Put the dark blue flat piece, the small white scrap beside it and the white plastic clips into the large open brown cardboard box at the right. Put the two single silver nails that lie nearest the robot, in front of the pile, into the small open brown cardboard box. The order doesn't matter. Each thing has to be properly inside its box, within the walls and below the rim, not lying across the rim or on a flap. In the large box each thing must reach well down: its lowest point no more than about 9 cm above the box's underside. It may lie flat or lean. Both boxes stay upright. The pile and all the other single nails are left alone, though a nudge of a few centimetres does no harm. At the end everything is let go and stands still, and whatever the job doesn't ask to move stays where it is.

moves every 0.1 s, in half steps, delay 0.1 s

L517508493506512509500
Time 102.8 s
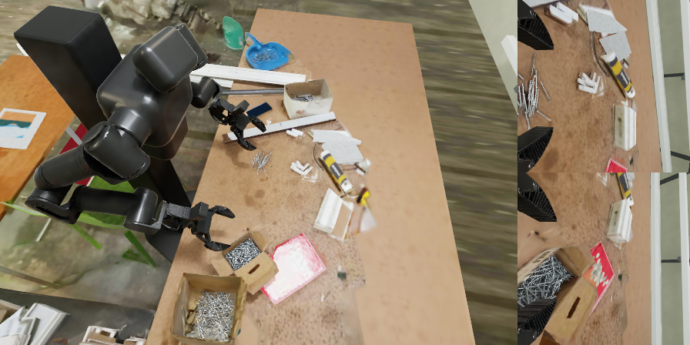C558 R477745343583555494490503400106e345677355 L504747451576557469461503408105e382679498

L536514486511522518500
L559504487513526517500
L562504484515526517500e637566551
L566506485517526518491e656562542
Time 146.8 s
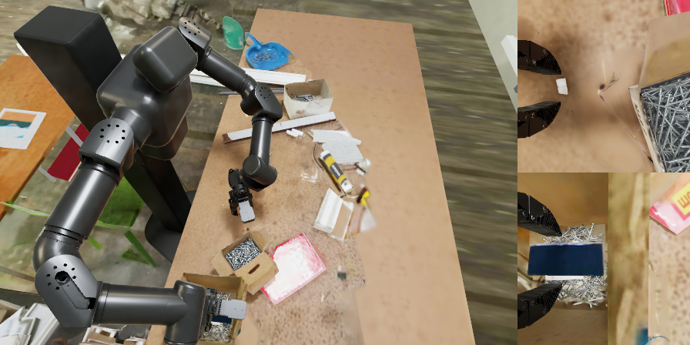C558 R457756279499600501488501401071e401641283 L480773378500600500405500470041e494677445

R505450497 L505482505
R507450502 L504482509e502504516
R503438510 L504478515500502500500e504504522
R511426510 L500476516499504502500
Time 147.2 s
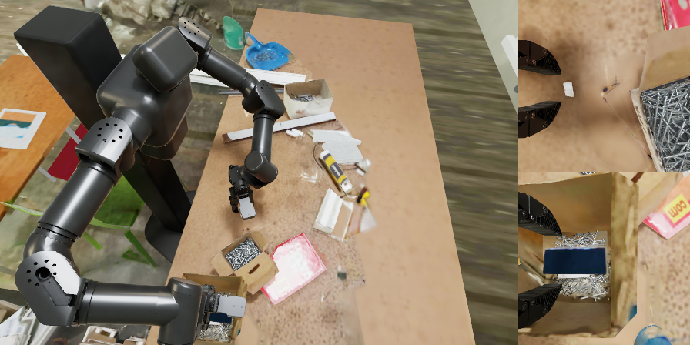C558 R457745280499600501488501401071e397638283 L481769380501600500405501470041e496676447

R507454504 L503484510
R511472526497494497500 L507486517499504498489
R511472551498490501500 L507486527499506498489
R516470562500488500500 L509486533500506500491
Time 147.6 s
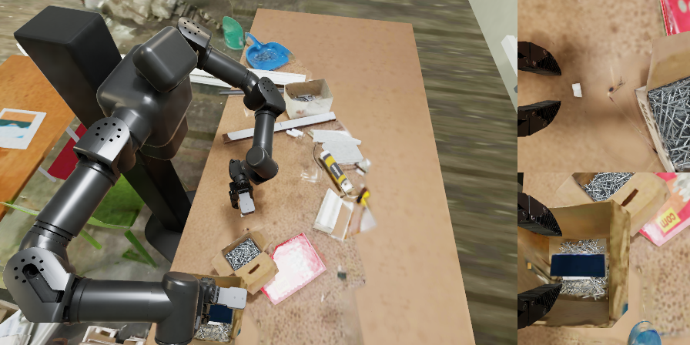C558 R458735285500600500490500400071e395636283 L481765383500600500404500473036e497676451

R518484561499488498500 L509486533500506500500
R518496568499486498500 L507490535500506500500
R516502570500488500500 L507492535500506500500
R513506571501488502500 L508494537500506500500
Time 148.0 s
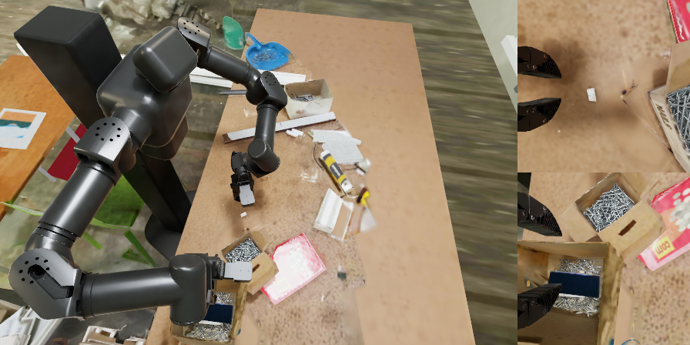C558 R463732298501600500498500400071e398637283 L482763390500600500403500478030e499675457

R512510569501488502500 L510494537500506500500
R512510569502488499500 L509496535500506500500
R512514569502488499460 L509496535499506498500
R513518571501488502460 L508498537499508498500
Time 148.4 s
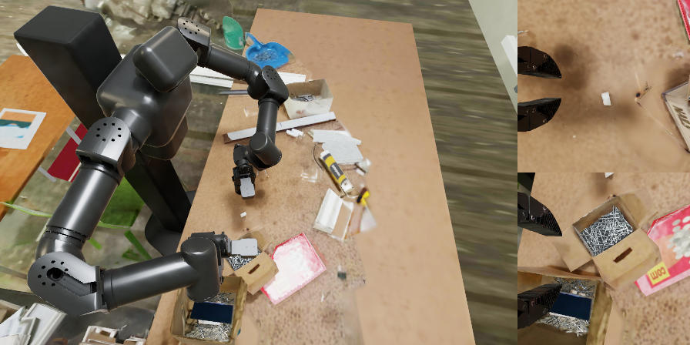C558 R466733311501600500506500400068e405639282 L483762397500600500402500482030e500674464

R510518570501488502465 L505498536500506500500
R512524567501488502484e539538506 L505498536500506500500e512480528
R511528565500488500494e541546508 L506500538500506500500e512476530
R510532568502490501500 L510500539502506499500
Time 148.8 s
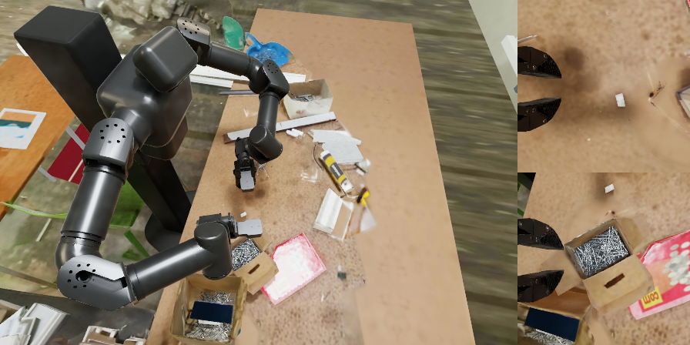C558 R469737325501600500515500401030e414644283 L484762404500600500401500487030e502672470

R509532566501488502500 L506502540502506499500
R512534567500488500500 L506502540500508500500
R511534563500490500500 L504502538500508500500e506480531
R508532562501490502500 L505502536500506500500e508476529
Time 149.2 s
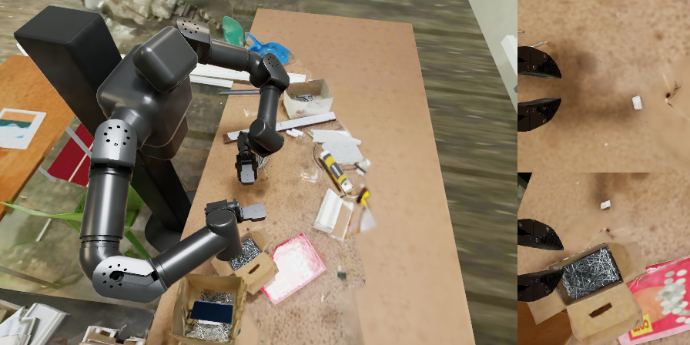C558 R472743338501600500522500403029e423652286 L485762412500600500400500492030e502670476

R511534563501488502500 L510504539499506498500
R510534561501488502500 L508506539500506500500
R510534561501490502500 L502508539502506499500
R512534563500490500500 L503510536502506499500e504480524
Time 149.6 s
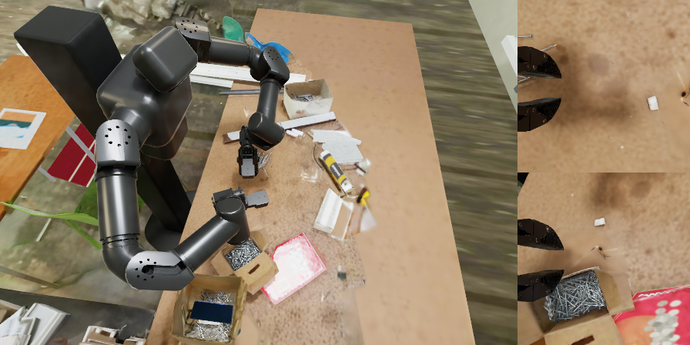C558 R475750351500600500530500405029e433660291 L487763419500600500400500497030e503667482

R511532563500488500500 L501512537501506502500e506474523
R508534562501488502500 L508514539500508500500
R510536561501490502500 L506516538502508499500
R511534559500490500500 L503516534502506499500
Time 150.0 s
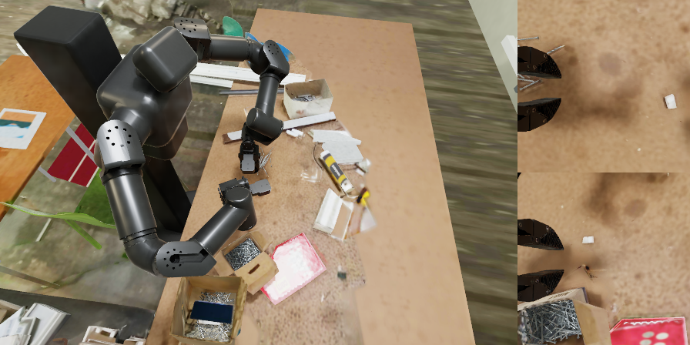C558 R478756364500600501538501407029e442666298 L488766426500600500400500502030e503664487

R505520534500494500500 L501510520
R503520526 L499510519
R505524526 L498512517e504486507
R502524531 L499514519e504484507
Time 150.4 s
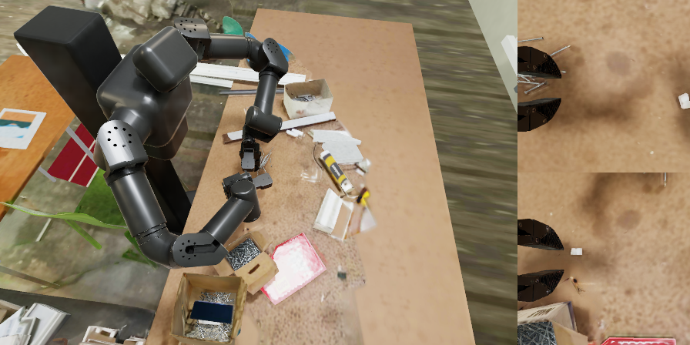C558 R480761371500600501541500409029e448671304 L488768430500600500400500504030e502663490

R502520522500498500500 L504510515
R500520515 L502508514
R498520507 L501506510
R497518505 L500504508
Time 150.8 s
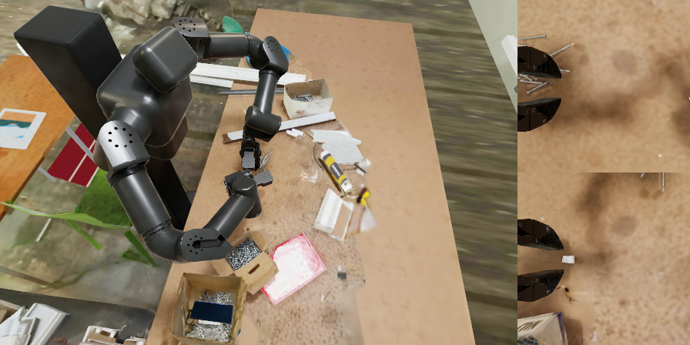C558 R481765375501600501542500409029e450673308 L489770432500600500400500504030e502662491

R497516505 L500504506
R497516505 L498504509
R497516505 L498504509
R497514505 L498504507
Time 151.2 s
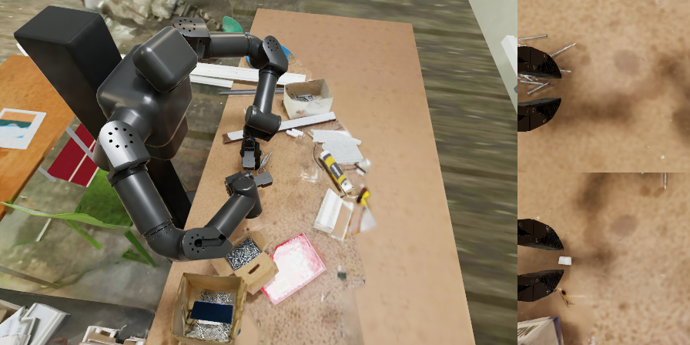C558 R481768376501600501542500409029e450675309 L489771433500600500400500504030e502662492

R497508503 L497504505
R498504501 L499502504
L499502504
hold
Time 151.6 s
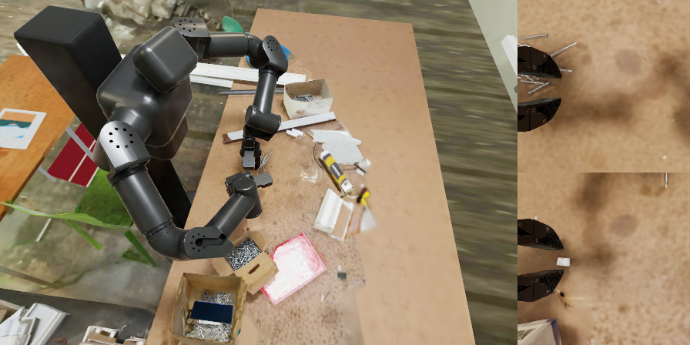C558 R481769376501600501542500409029e450675310 L489771433500600500400500504030e502662492

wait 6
R499506498500502500500 L500504500
R501512498498506501500 L500506500
R499510498 L500506500
R499510498501504502500 L499508498
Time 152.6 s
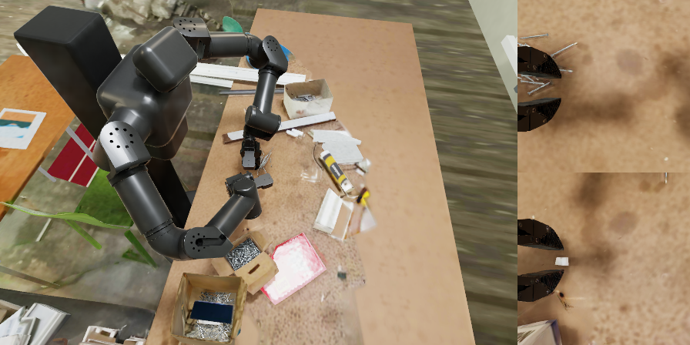C558 R481771376500600500540500408029e450676310 L489772434500600500400500504030e502662492

R501512498501506502500 L499510498
R503510495 L498508501
R502510499500504500500 L498506501
R502512499 L498508499
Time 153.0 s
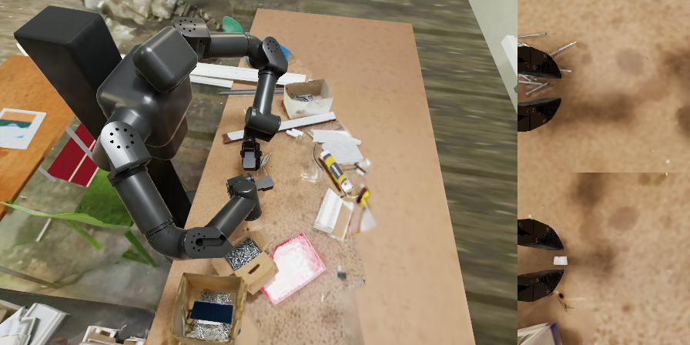C558 R481773376499600500537500407029e450677311 L489773434500600500400500504030e502663492

R500508500 L498508499
R500508500 L498508499
R500512500 L499508498
R499510498 L498506501
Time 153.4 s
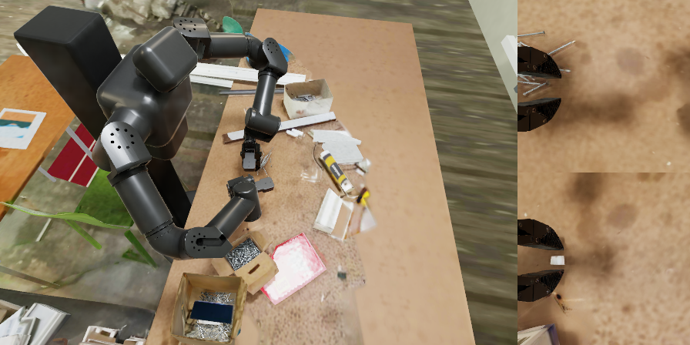C558 R481775376500600500536501407029e449678311 L489775434500600500400500504030e502663492

R499510498 L498508501
R500512500 L498510499
R498510501 L498508499
R500504500 L498506499
